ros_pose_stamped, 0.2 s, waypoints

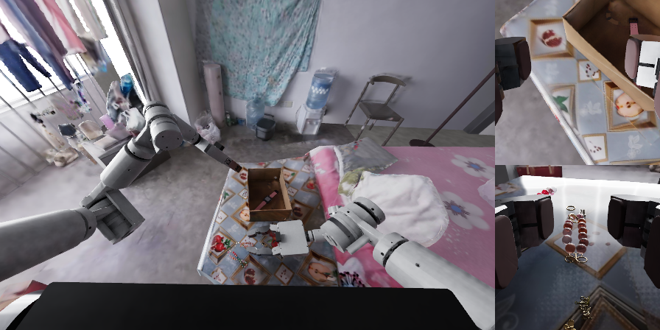R 371 -6 34, 1 96 -29, 100 -1 0, 61. L 659 92 316, 43 -36 -83, -69 -72 -4, 102. Base. Camera 60 1 894, 71 1 -70, 1 -100 0
right_pose: {position: {x: 0.3713, y: -0.0057, z: 0.0336}, orientation: {x: -0.571, y: -0.565, z: -0.421, w: 0.420}}
right_gripper: {position: 0.0612}
left_pose: {position: {x: 0.6591, y: 0.0919, z: 0.3162}, orientation: {x: 0.885, y: -0.363, z: 0.277, w: 0.089}}
left_gripper: {position: 0.1017}
base: {forward: 0.0000, left: 0.0000, turn_left: 0.000}

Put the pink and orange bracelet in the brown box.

right_pose: {position: {x: 0.3716, y: -0.0049, z: 0.0324}, orientation: {x: -0.571, y: -0.565, z: -0.421, w: 0.420}}
right_gripper: {position: 0.0610}
left_pose: {position: {x: 0.6592, y: 0.0919, z: 0.3163}, orientation: {x: 0.885, y: -0.363, z: 0.277, w: 0.089}}
left_gripper: {position: 0.1013}
